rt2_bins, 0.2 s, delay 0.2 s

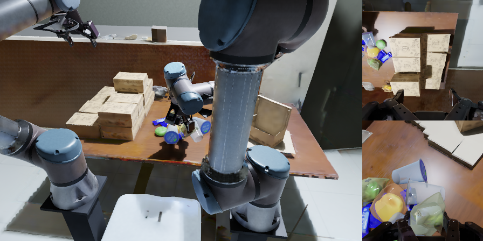R 341 -45 83, 30 -10 -95, -80 -57 -19, 60. L 370 366 414, 46 0 -89, -2 100 -1, 88. Camera -491 -128 643, 84 11 -53, 13 -99 0

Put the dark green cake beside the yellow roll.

0 170 143 134 121 133 155 82 128 128 128 128 128 128 0
